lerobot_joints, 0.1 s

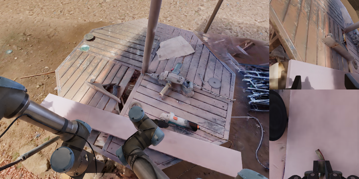R joints -26 -96 -123 -61 82 144, 332 -23 75, 4 -24 -97, -99 -16 0, 14. L joints 7 -116 -85 -115 55 91, 227 801 189, 66 -51 -55, 6 -69 72, 71. Camera 94 -50 1015, 46 21 -86, 41 -91 0
{"right_j1.pos": -26.5, "right_j2.pos": -95.8, "right_j3.pos": -122.7, "right_j4.pos": -61.4, "right_j5.pos": 82.1, "right_j6.pos": 144.3, "right_grip.pos": 16, "left_j1.pos": 7.1, "left_j2.pos": -116.0, "left_j3.pos": -85.2, "left_j4.pos": -114.6, "left_j5.pos": 55.4, "left_j6.pos": 90.7, "left_grip.pos": 81}

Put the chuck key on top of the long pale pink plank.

{"right_j1.pos": -26.5, "right_j2.pos": -96.1, "right_j3.pos": -122.9, "right_j4.pos": -61.2, "right_j5.pos": 82.1, "right_j6.pos": 144.2, "right_grip.pos": 1, "left_j1.pos": 7.1, "left_j2.pos": -116.0, "left_j3.pos": -85.2, "left_j4.pos": -114.6, "left_j5.pos": 55.4, "left_j6.pos": 90.7, "left_grip.pos": 81}
